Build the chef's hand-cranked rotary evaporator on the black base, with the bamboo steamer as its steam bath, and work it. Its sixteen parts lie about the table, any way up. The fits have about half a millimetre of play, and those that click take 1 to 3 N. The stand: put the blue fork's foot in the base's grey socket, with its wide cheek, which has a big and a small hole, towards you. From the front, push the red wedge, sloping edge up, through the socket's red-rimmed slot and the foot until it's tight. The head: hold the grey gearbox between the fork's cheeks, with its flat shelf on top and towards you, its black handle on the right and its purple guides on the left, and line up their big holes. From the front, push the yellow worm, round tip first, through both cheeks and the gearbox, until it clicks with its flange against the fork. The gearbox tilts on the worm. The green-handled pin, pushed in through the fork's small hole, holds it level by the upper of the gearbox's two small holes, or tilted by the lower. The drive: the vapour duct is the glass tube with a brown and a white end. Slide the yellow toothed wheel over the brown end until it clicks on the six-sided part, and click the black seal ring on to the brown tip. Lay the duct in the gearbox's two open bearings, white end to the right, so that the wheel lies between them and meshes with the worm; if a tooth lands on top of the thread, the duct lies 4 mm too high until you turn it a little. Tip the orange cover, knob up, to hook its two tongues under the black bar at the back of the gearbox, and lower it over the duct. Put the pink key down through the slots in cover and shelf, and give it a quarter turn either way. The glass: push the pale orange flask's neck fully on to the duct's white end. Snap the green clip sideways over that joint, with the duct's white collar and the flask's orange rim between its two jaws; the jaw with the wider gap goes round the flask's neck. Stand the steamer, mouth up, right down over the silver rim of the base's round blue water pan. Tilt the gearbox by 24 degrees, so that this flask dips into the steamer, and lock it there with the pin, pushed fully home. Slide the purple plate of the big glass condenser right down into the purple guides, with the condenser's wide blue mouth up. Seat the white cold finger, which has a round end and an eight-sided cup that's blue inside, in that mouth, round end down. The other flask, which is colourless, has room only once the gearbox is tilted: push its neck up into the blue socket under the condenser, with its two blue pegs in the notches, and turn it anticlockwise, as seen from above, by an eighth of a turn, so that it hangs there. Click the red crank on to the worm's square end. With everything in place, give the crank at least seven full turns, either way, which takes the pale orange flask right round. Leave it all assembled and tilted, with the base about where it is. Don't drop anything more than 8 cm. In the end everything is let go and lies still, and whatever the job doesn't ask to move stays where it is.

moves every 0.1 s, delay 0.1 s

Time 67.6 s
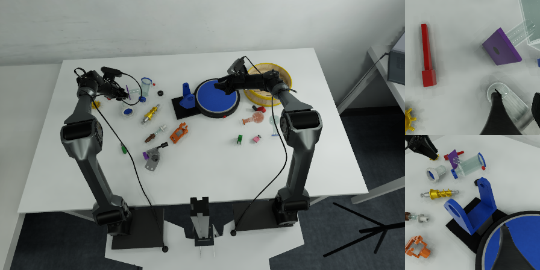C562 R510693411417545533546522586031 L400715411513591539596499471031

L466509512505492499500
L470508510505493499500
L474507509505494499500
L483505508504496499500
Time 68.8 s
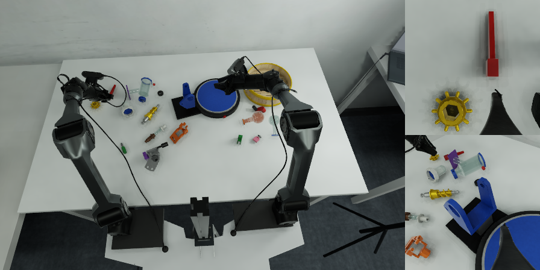C562 R510693411417545533546522586031 L382719413508588546599500483031

L491503504502497499500
L494503504502497499500
L497503504
L499503504
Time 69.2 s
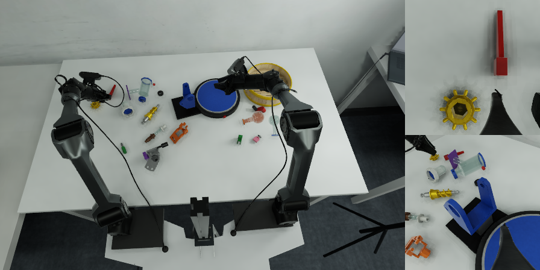C562 R510693411417545533546522586031 L380719413507588547599500485031

L500503504
L500503503
L500503503
L500503502
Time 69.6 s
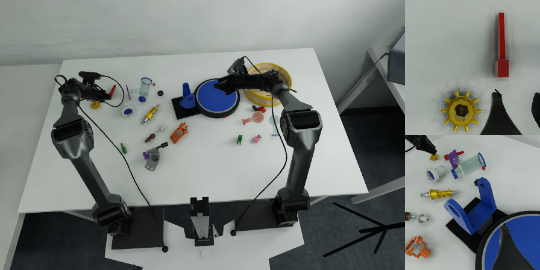C562 R510693411417545533546522586031 L380719414507588548599500485031

L500503501
L500502500
hold
hold
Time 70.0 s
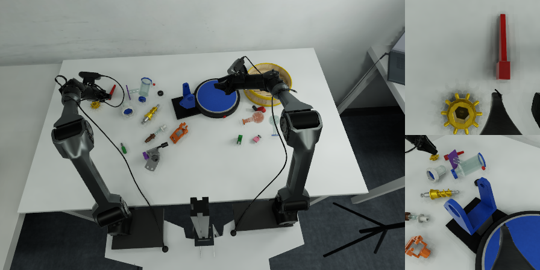C562 R510693411417545533546522586031 L380720414507587548599500486031

hold
L501509505500501500500
L502516509501502500500
L503519512501503500500
L502511510502503500500
L502506510
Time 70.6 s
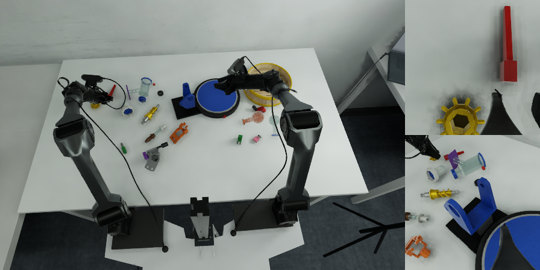C562 R510693411417545533546522586031 L380726415508588547599499485031

L502503510
L501503510
L502504509
L504504509
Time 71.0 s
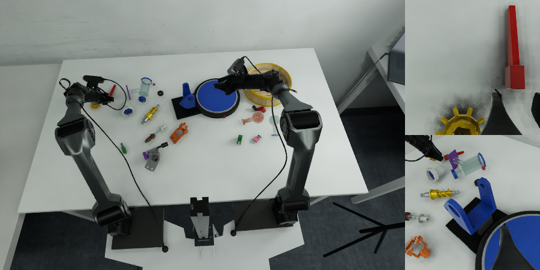C562 R510693411417545533546522586031 L379729417509587548599499484031

L504501508
L505500508
L504501508
L504501508
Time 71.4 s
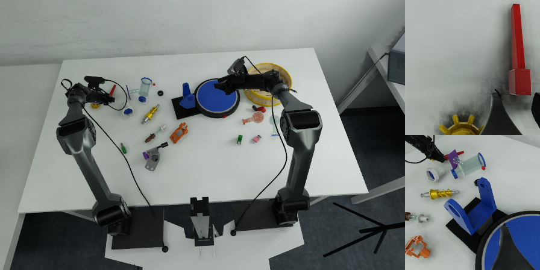C562 R510693411417545533546522586031 L379731419509587548599499484031

L504499506
L504497505
L504496504
L504496504
L504496504
L504497504
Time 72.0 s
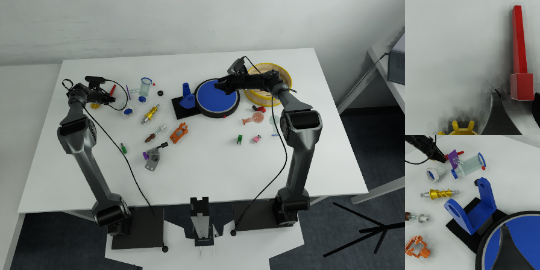C562 R510693411417545533546522586031 L380732420509587548599499484031

L502498502
hold
hold
hold
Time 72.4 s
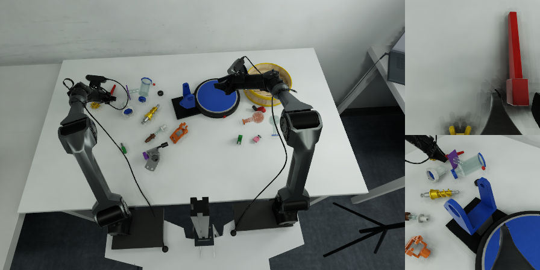C562 R510693411417545533546522586031 L380731420509587549599499483031

L500500500500500500469
L500500500500500500469
L500500500500499500483
L500500500500499500488
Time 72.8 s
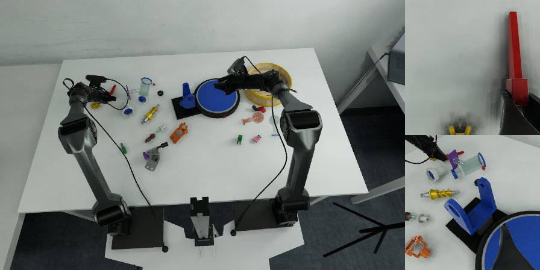C562 R510693411417545533546522586031 L380731420509587549599499483013

L500500500500500500488
L500500500500500501488
L500496500
L500492500
L500483499
L500473499
L500476499
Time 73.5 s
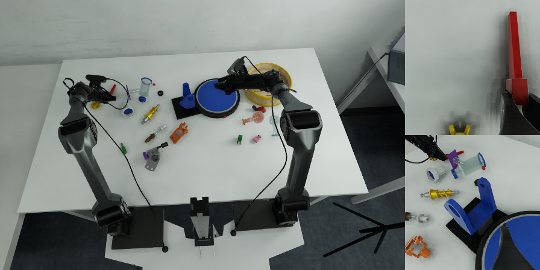C562 R510693411417545533546522586031 L380729420508587549599500484013

L500483499
L500491499
L500495498
L500495498
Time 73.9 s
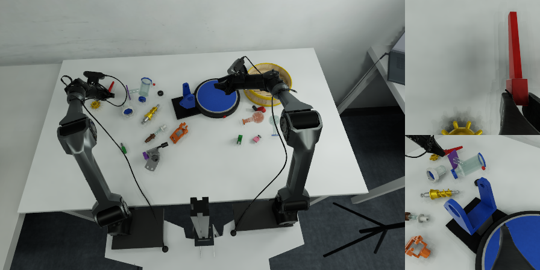C562 R510693411417545533546522586031 L380726421508587549599500484013

L500496498
L500496499
L500496500
L500497500
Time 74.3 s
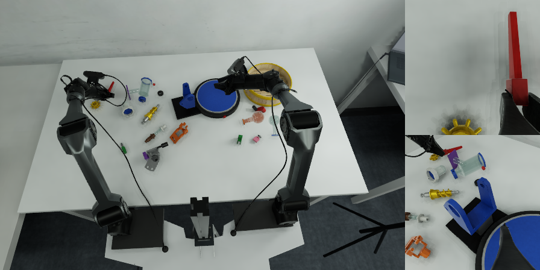C562 R510693411417545533546522586031 L380725420508587549599500483013

hold
hold
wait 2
L505491493
L511482486499498500490
